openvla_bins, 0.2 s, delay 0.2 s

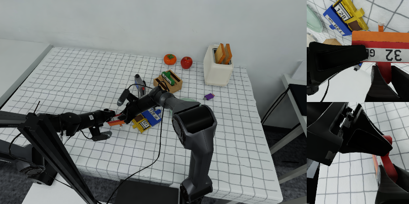R -145 65 789, -74 41 54, 22 -61 76, 14. L -194 56 785, 40 -10 91, -89 21 41, 22. Camera 766, 1 -62 -78

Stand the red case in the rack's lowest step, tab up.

136 113 123 144 143 133 0 123 128 115 127 128 126 95
